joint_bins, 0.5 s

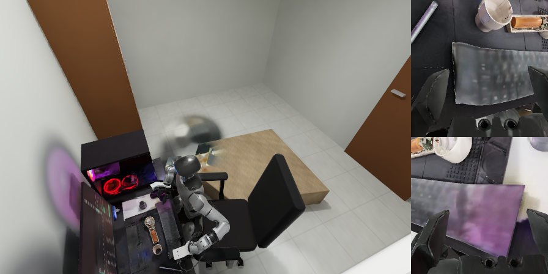R joints 18 -28 -3 -46 79 66 -28, 186 -108 70, 55 41 -73, 19 -91 -37, 84. L joints 39 54 33 -22 -75 50 -23, 185 240 78, 65 -44 -62, -8 -85 52, 84. Camera 188 689 1372, -29 -67 -69, -92 40 0

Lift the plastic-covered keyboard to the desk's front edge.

done
